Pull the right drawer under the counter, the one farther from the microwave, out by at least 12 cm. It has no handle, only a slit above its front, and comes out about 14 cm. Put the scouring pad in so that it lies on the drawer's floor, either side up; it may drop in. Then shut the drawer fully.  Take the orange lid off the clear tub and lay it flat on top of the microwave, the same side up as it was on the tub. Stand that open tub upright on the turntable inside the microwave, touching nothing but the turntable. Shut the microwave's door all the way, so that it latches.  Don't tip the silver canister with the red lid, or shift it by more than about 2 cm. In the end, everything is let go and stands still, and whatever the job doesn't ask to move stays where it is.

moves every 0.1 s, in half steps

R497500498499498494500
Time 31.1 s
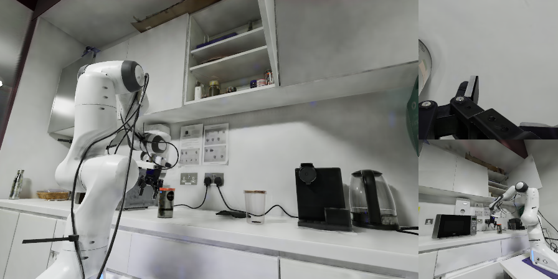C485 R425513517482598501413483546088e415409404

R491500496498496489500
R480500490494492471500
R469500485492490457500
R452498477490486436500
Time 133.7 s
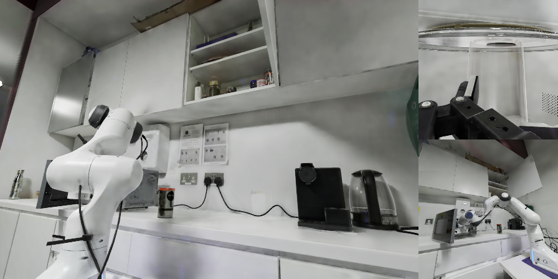C485 R331507588511533594401497512088e402434456

R525464283502508494460
R540466284500512493460
R553470286500514493460
R568472282499518492460
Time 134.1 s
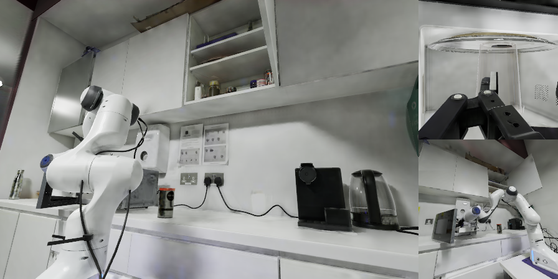C485 R329504557512536592401496515050e402420437

R576476278499522492460
R562478280499524492460
R544478284499524492465
R507480302500522493475
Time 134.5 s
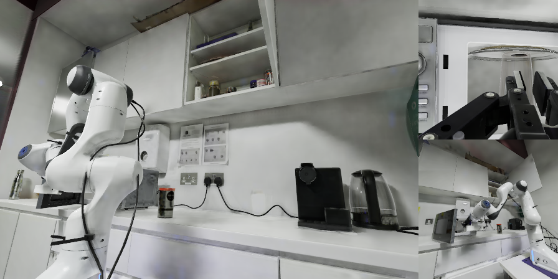C485 R330502528520541589403497523010e401412417

R475484321502522491485
R451488340502522491495
R436496354499520492500
R444502390496518495500
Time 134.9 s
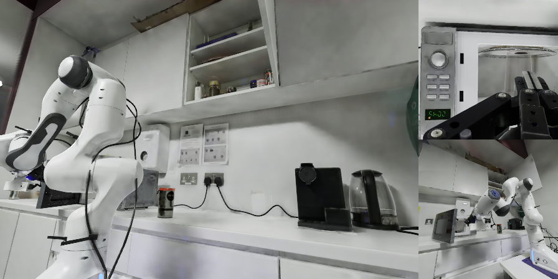C485 R320499504526539588405497530000e399411409

R456508421494516495500
R482514460494514495500
R500514483495512494500
R512512491495510494500
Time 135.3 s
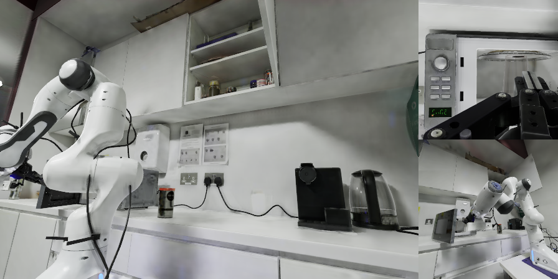C485 R315500498529540587406497533000e396413413

R514508491498508493500
R515502489498506493500
R517500487500506493500
R514500488499504494500
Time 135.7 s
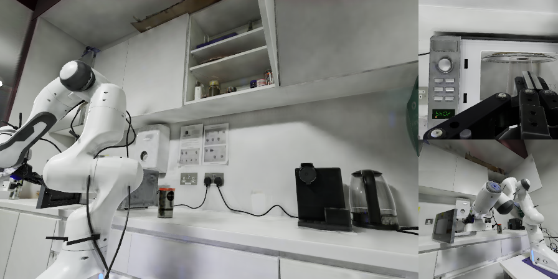C485 R315501498531541586406498535000e396413414

R510500490
R506500495
R504500498
R503498502
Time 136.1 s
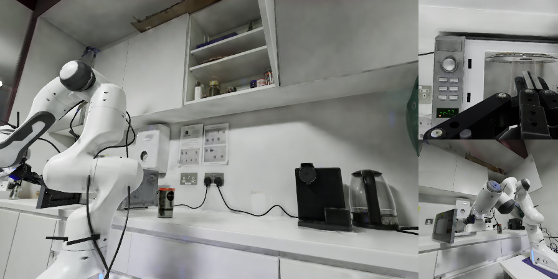C485 R316501496533541585407499536000e396413414

hold
hold
hold
R486498502
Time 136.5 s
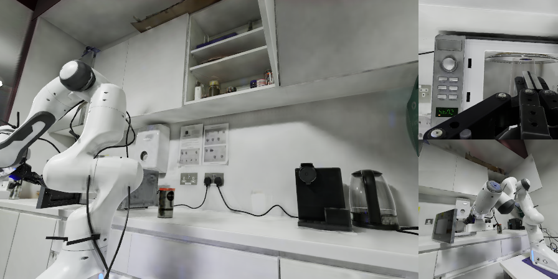C485 R316501496533541585407500536000e395413415

R469498502
R439500502
R410502504
R392506505
